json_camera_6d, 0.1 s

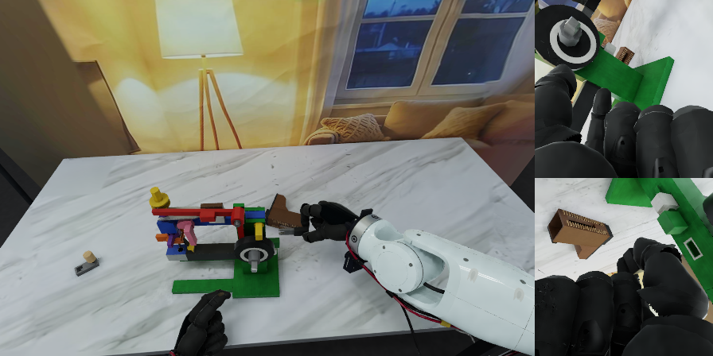R 83 118 653, -85 35 40, -7 67 -74, 10, tips 22 -135 196, 28 -138 192, -1 -111 118, 8 -116 107, 22 -114 97. L -85 244 590, 50 -84 21, 10 30 95, 29, tips -14 137 198, -4 163 191, -10 125 107, -2 127 93, 8 125 80. Camera 704, -2 -72 -70
{"right": {"position": [0.083, 0.118, 0.653], "rotation": [0.522, 0.657, 0.544, -0.074, 0.670, -0.738], "gripper": 0.010, "thumb": [0.022, -0.135, 0.196], "index": [0.028, -0.138, 0.192], "middle": [-0.001, -0.111, 0.118], "ring": [0.008, -0.116, 0.107], "little": [0.022, -0.114, 0.097]}, "left": {"position": [-0.085, 0.244, 0.590], "rotation": [0.858, 0.457, -0.233, 0.099, 0.298, 0.949], "gripper": 0.029, "thumb": [-0.014, 0.137, 0.198], "index": [-0.004, 0.163, 0.191], "middle": [-0.010, 0.125, 0.107], "ring": [-0.002, 0.127, 0.093], "little": [0.008, 0.125, 0.080]}}

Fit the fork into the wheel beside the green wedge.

{"right": {"position": [0.074, 0.119, 0.651], "rotation": [0.520, 0.660, 0.542, -0.078, 0.669, -0.739], "gripper": 0.000, "thumb": [0.021, -0.134, 0.197], "index": [0.028, -0.139, 0.193], "middle": [-0.001, -0.111, 0.118], "ring": [0.008, -0.116, 0.107], "little": [0.022, -0.114, 0.097]}, "left": {"position": [-0.085, 0.244, 0.590], "rotation": [0.858, 0.457, -0.234, 0.099, 0.298, 0.949], "gripper": 0.031, "thumb": [-0.014, 0.137, 0.198], "index": [-0.004, 0.163, 0.190], "middle": [-0.010, 0.125, 0.107], "ring": [-0.002, 0.127, 0.093], "little": [0.008, 0.125, 0.080]}}
